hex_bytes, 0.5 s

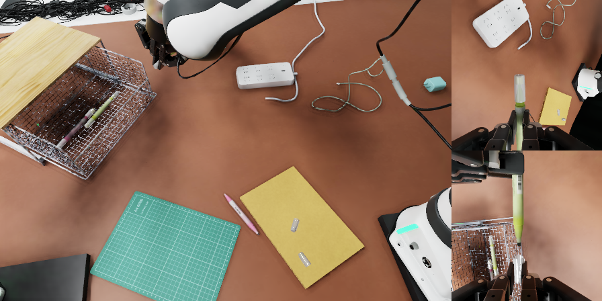R -172 469 543, -33 92 22, 77 40 -50, 13. L -109 471 652, 59 71 -39, 59 -71 -39, 12. Camera 716, -2 85 53, 100 3 0

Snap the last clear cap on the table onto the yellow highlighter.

83F81E80E800800800FFF800800800800800800FFF
